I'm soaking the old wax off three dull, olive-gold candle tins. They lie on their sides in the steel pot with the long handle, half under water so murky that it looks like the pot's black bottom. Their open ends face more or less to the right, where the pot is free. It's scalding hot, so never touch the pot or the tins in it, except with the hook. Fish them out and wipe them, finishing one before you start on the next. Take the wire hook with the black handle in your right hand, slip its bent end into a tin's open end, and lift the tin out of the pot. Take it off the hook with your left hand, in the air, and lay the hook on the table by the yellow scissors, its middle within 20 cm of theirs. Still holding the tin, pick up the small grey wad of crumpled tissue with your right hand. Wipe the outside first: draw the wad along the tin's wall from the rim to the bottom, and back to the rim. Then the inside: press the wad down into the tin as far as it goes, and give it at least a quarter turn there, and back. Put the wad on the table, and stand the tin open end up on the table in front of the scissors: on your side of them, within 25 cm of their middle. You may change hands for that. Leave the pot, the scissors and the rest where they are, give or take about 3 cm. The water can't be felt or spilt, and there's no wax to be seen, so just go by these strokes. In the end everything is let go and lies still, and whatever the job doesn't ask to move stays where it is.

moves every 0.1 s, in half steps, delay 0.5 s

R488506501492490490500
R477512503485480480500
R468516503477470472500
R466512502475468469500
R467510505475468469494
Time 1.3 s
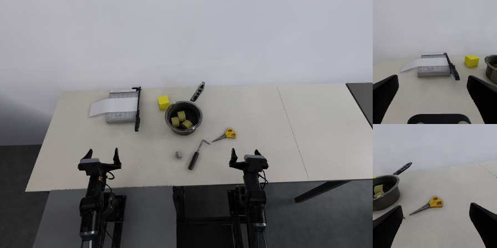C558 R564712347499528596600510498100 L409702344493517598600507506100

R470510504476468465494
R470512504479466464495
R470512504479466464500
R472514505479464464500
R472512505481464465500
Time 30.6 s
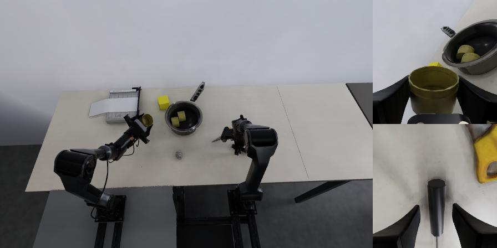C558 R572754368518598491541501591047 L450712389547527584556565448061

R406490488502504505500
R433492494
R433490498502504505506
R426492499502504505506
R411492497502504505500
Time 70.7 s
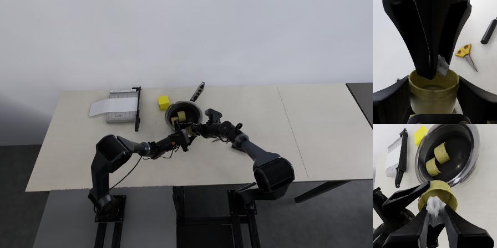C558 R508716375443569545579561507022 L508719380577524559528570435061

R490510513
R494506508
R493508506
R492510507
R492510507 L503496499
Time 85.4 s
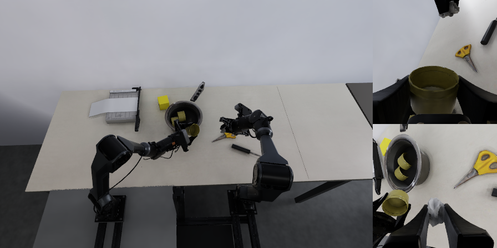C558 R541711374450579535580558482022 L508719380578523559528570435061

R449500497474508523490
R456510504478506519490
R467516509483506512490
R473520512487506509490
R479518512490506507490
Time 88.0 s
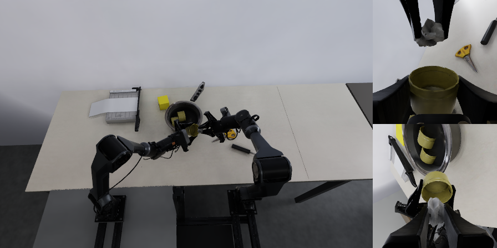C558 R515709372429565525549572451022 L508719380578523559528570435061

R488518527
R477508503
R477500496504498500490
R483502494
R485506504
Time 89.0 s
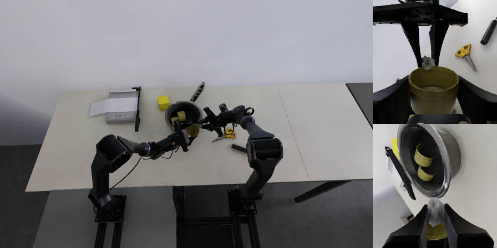C558 R516719385430566526549572450022 L508720380578524559528570435061

R485504504503494499490
R484504506
R484506506
R482506505
R486502502
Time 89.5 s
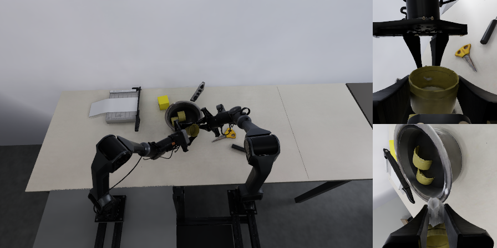C558 R513723387430566527548571449022 L508720380577524559528570435061

R488498501504496502490
R491494500504494502490
R494494499504494502490
R495494498
R495494498
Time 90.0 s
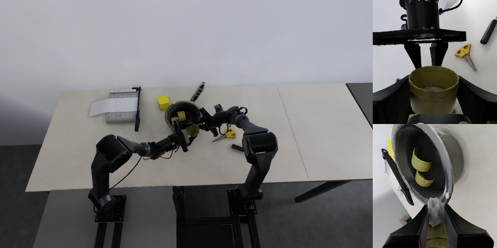C558 R511725389431567527549571449022 L508720380577524559528570435061

R495494498
R495494498
R495496498
R497496497
R497498497
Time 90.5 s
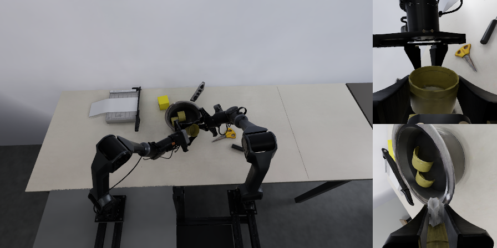C558 R511725389430566527549572450022 L508720380577524559528570435061

R497498497
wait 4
R503494493
R509488489
R516480483
R525472478
R527470475
R528472473 L497504501
R526476472 L497504501
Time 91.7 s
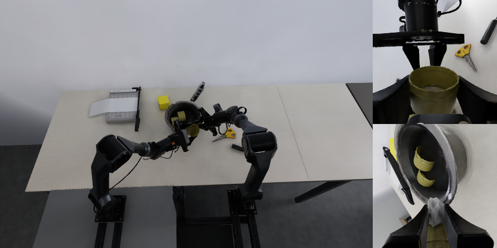C558 R510725389430566527549572452022 L508720380578524559528570435061

R526480472 L497504501
R525480474 L497504501
R527480475 L497504501
R529478476509496489490 L497504501
R533478475522490481490 L497504501
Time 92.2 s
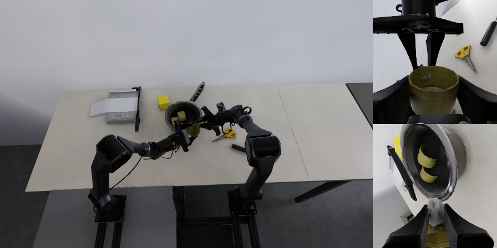C558 R513719387429565527549573453022 L509719379578523558528571435061

R519486473534486474490
R504492476542486471490
R494498475544488470490
R491500481547490469490
R488504488547490469490
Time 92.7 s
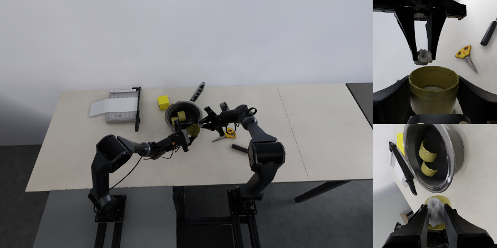C558 R517714382429565525551573455022 L509719380578523558528571435061

R484506493549490469490
R484516510549490469490
R487522525549490469490
R486528540539496478490
R488528545525502487490
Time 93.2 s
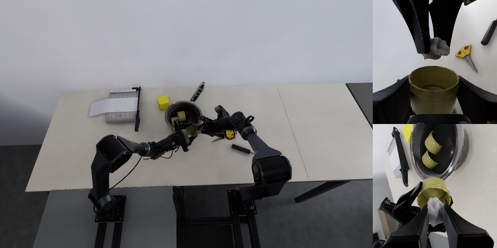C558 R514712373434569530566572478022 L508719380578523559528570435061

R493530545514506493490
R501524538509510495490 L507494494
R503522537507510494490 L514484489503506497490
R505520537507510494490 L517478486504508495490
R505520537507510494490 L519476487505508494490
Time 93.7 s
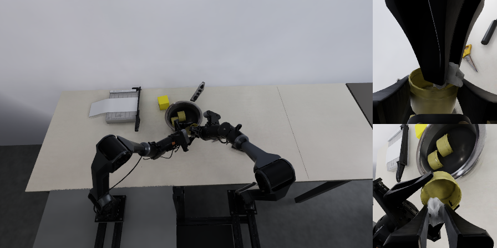C558 R506716371441570541579561508022 L508720380577524559528570435061

R505520537507510494490 L522472486508508493490
R506522540507512494490 L524470485508508493490
R507520538507512494490 L528468482508510493490
R509520539508512493490 L531462481509510491490
R508520541508512493490 L535460481511512490490
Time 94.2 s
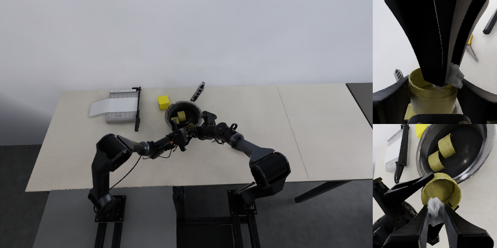C558 R503720374441569541578561509022 L504724382573529561529569433061

R511518538508512493490 L536458479511512490490
R514514537508512493490 L539454476511514490490
R517512536481542513490 L542452475512514488490
R517512534454574534490 L542452475512514488490
R517510534432598553490 L543450473512514488490
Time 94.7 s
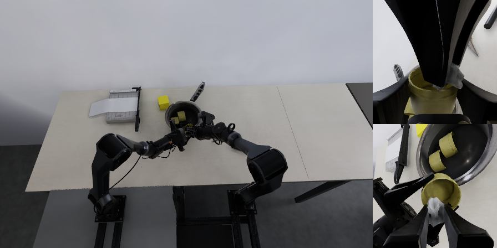C558 R501722375440569541578562510021 L502726383572532562529568432061

R516510532425606558490 L545450472512514488490
R513510530422608561490 L545450474512514488490
R509508524421606563490 L541452477512514488490
R509502524420606565490 L527464488510510492490
R507502514422604566490 L505486504
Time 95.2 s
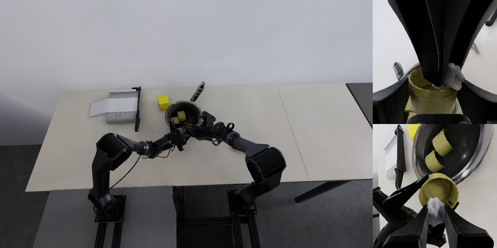C558 R501722375440569542574567495021 L501727384571532563529567432061

R504504511429592560490 L503492503
R505506509437580553490 L504494502
R506510507456556535490 L504496502
R506510507470536522490 L502496501
R506510507509492489490 L502496501
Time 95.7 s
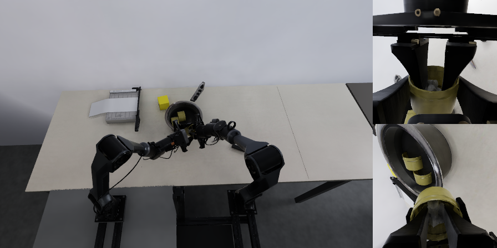C558 R502723379444569546506559419021 L507721380576526559529569433061

R506512505541452462490
R506512507567424440490
R506510507578410430490
R504510506582404425490
R504510506584404426490
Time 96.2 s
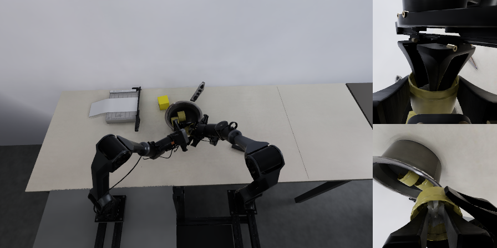C558 R502722380444568547460527413021 L507721381577525559529569434061

R505508509584404426490
R506508507584404426490 L503496499
R504506506573416434490 L503496499
R502504505565426444490 L503496499
R504506506547450460490 L503496497
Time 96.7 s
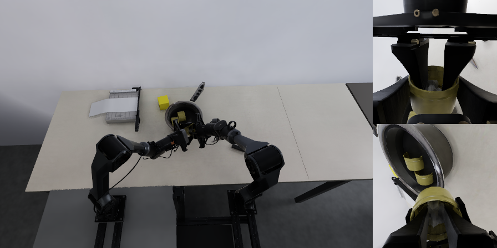C558 R502722379443568546521566428021 L507721381577525559528570434061

R505506504530470472490 L503496497
R505506504516488485490 L503496497
R506506505509498491490 L503496497
R506506505505500494490 L503496497
R506506505505500494490 L503496499
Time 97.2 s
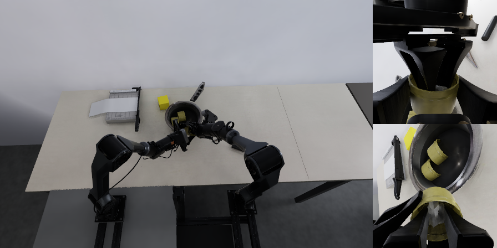C558 R503723379443569545575566494021 L507721381576525559528570434061

R505506504505500494490 L503496499
R505506504504500495490 L503496499
R506506505504500495490 L503496499
R506506505504500495490 L503496499
R506508505502502495490 L503496499
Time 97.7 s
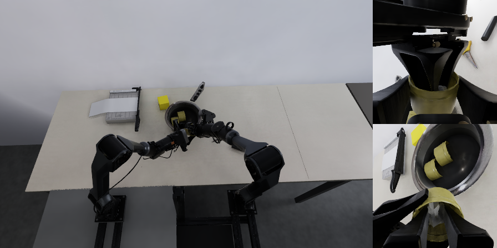C558 R503723380444569546579561506021 L507721381577525559528570434061

R505508504 L503496499
R505506504 L503496499
R505506504 L503496499
R505506504 L501496498
R505506504 L501496498
R505506504 L500496500
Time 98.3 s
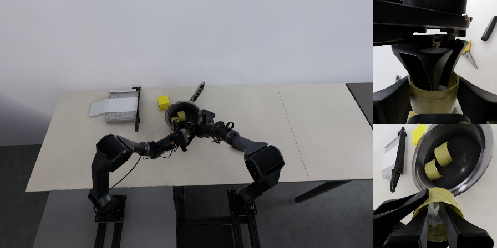C558 R503723380443569546579560508021 L507721381577525559528570434061

R518492495
R529476485 L500496500
R544460471
R551450464 L493506506
R543460469 L483520512493494506490
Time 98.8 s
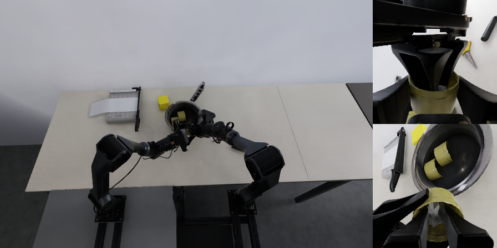C558 R503723379444569546580560507021 L507721381577525559528570434061

R561474477509498489490 L473534521490490508490
R578484483516494479490 L470538522489488510490
R574490492519494478490 L474534519490490508490
R581506510517496472490 L503536503482492505490
R588518524514496469490 L534538489474498499490
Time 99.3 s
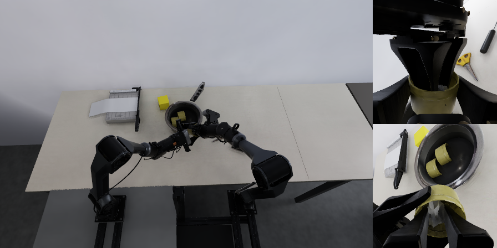C558 R507716375444569546580560508021 L512715377581518555527572436061

R592526529510498467490 L553536480469500495490
R595532528508496464490 L567532473468502492490
R597538528503494464490 L570532472468500492490
R597540528501494463490 L567532473468500492490
R597536528499492464490 L564532474468498494490
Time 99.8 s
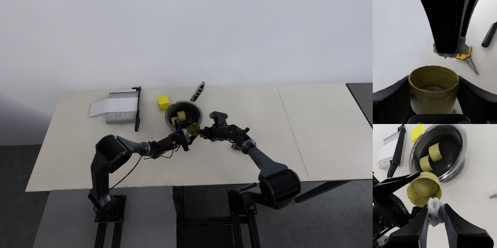C558 R518714370448572545585551516021 L510719380578524558529569433061

R598532531498492466490 L565530472468498494490
R597532533498490466490 L565530472468498494490
R598532531495488467490 L565530472468496492490
R600534532494486469490 L565532472468496492490
R599532529493486471490 L563530472468496492490
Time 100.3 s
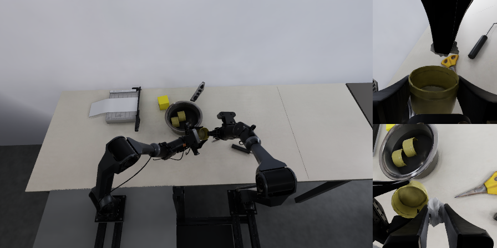C558 R534721373461582542592533522021 L522725376579531553532552421061

R599534529493486473490 L563530472468496494490
R599534529491484472490 L565530472468496494490
R597532528490484474490 L562530473469494495490
R598532527490482474490 L551540475469494495490
R599534525489480475490 L541548477469492497490
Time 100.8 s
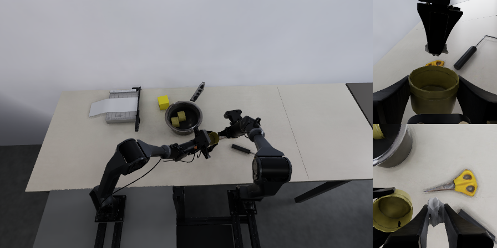C558 R551728377474591532594517530021 L535730372579538548538533413061

R595532523489480475490 L533552480470492499490
R595534523488478477490 L523554484478494501490
R597536524488476477490 L512554488486496502490
R590534523489478480490 L507548490490498502490
R579546518486474483490 L506530492
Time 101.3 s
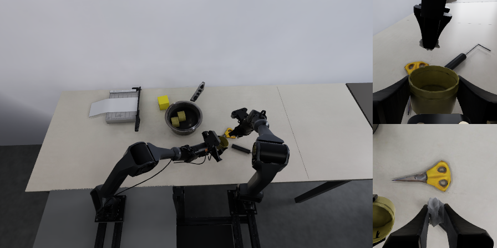C558 R565735380483596521592507539021 L546735369579543544543514411061

R568558515481470485490 L507510490
R550564511484476486490 L508498493
R534564507492484490490 L508498493
R525540507501492494490 L508502493
R519520511504496495490 L506508492
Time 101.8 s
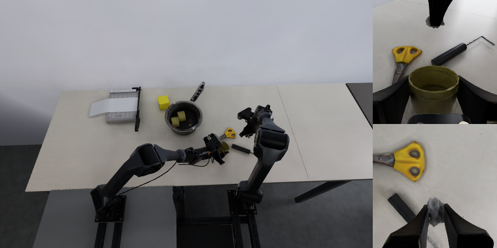C558 R582743384494600507583502555021 L549747367576550542548501412061

R518506515509498495529 L504510491503502499509
R518504513509500495529 L502508490
R517504512509500495523 L497508488503502499514
R517504512507502494500 L489512486
R513474506509496491500 L485516484502502501505
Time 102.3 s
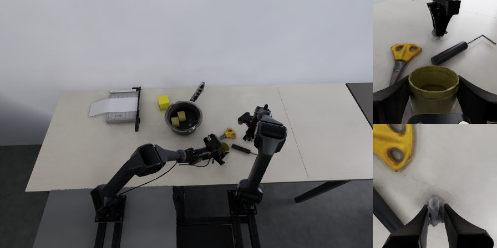C558 R587754383497600494575506565021 L549748367576551542548500412061

R507444499511492485500 L487516485
R502428496512490483500 L491510487
R476434480507482485500 L494504489502502501507
R454450462498476486500 L498502490502502501507
R454468457494478489500 L500502491502502501505
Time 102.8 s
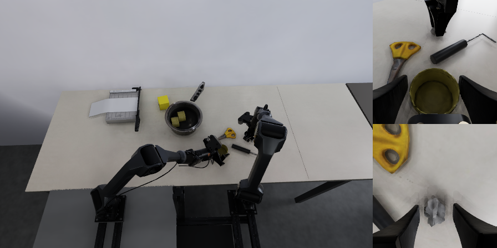C558 R588754385499600496575503567049 L548750366576550542548500412074

R455482458492480490507 L477482483501498503500
R459488460491482491507 L454464475501492503500
R458492457489480491500 L441446471501488503500
R469492466492486494500 L456454480502490501500
R472494470492486494500 L448462490503490503500
